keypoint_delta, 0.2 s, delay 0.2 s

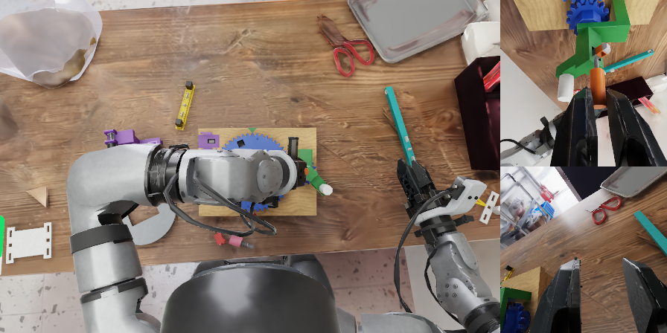R 284 608 154, -21 22 95, 84 54 6, 30. L 84 555 131, 51 83 22, 4 -28 96, 11. Camera 737, 0 97 24, 100 0 0

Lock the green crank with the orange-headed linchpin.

R500500500496498500504502500 L502499504504498495505493516
